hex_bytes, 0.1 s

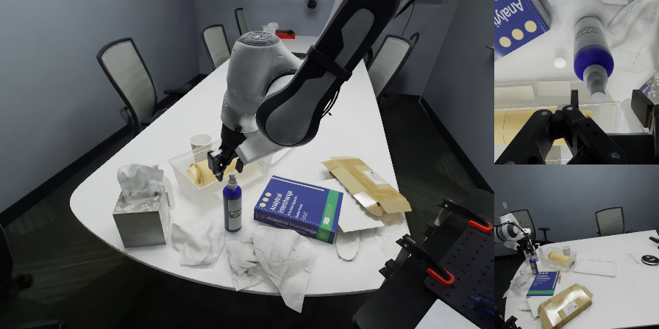R -37 420 560, -17 97 18, -78 -2 -63, 58. Camera 614, 1 57 82, 100 -2 0

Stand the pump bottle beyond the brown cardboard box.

76380D8037957AC720576
